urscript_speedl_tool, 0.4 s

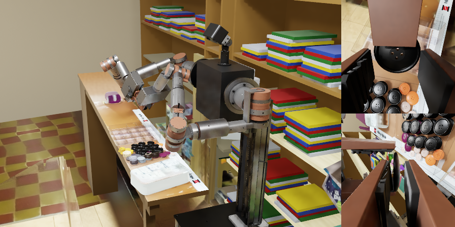R -144 588 1754, 47 64 -61, -40 77 50, 11. L -122 596 1729, -41 77 50, 77 0 63, 36. Camera 797, 0 34 94, 100 0 0

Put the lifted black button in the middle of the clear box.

speedl(in_tool([0.000, 0.000, 0.000, 0.00, 0.00, 0.00]), a=5) # right
rq_move(251) # right
speedl(in_tool([0.000, 0.000, 0.000, 0.00, 0.00, 0.00]), a=5) # left
rq_move(133) # left
